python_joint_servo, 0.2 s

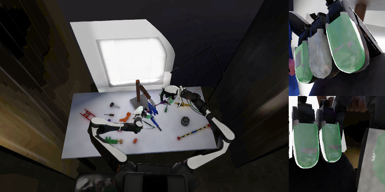R joints 5 -59 73 41 -30 -82, 460 -73 276, -46 81 -36, -86 -50 -3, 18, tips 45 98 72, 49 54 77, 24 79 11, 36 79 -5, 51 78 -21. L joints 30 -74 47 90 68 -98, 439 14 127, 40 -85 -34, 83 50 -26, 15, tips 21 -95 66, 22 -52 69, 16 -78 7, 32 -76 -5, 50 -74 -17. Camera -192 45 1306, 56 2 -83, 3 -100 0
right.servo_j([0.095, -1.023, 1.273, 0.716, -0.516, -1.426])
right.gripper.move(0.018)
right.move_thumb(0.045, 0.098, 0.072)
right.move_index(0.049, 0.054, 0.077)
right.move_middle(0.024, 0.079, 0.011)
right.move_ring(0.036, 0.079, -0.005)
right.move_little(0.051, 0.078, -0.021)
left.servo_j([0.529, -1.297, 0.817, 1.573, 1.186, -1.715])
left.gripper.move(0.015)
left.move_thumb(0.021, -0.095, 0.066)
left.move_index(0.022, -0.052, 0.069)
left.move_middle(0.016, -0.078, 0.007)
left.move_ring(0.032, -0.076, -0.005)
left.move_little(0.050, -0.074, -0.017)

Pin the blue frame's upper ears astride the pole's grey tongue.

right.servo_j([0.091, -1.024, 1.267, 0.704, -0.516, -1.413])
right.gripper.move(0.000)
left.gripper.move(0.000)
left.move_thumb(0.021, -0.096, 0.066)
